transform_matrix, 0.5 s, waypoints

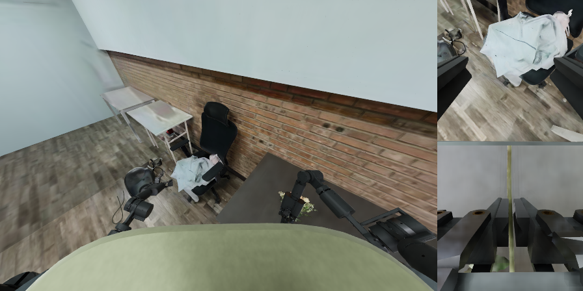R 335 -382 71, -35 11 -93, 75 63 -21, 5. L 593 396 148, 74 -2 -67, -1 -100 2, 78. Base. Camera 120 0 932, 73 1 -69, -1 -100 -2
right matrix: -0.564 0.747 -0.351 0.335 0.769 0.631 0.107 -0.382 0.302 -0.209 -0.930 0.071; gripper: 0.005
left matrix: 0.674 -0.010 0.739 0.593 0.005 -1.000 -0.018 0.396 0.739 0.016 -0.673 0.148; gripper: 0.078
base: 0.000 0.000 0.000

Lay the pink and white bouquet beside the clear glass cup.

right matrix: -0.575 0.739 -0.350 0.334 0.761 0.641 0.104 -0.378 0.301 -0.207 -0.931 0.039; gripper: 0.000
left matrix: 0.674 -0.010 0.739 0.593 0.005 -1.000 -0.018 0.396 0.739 0.015 -0.674 0.148
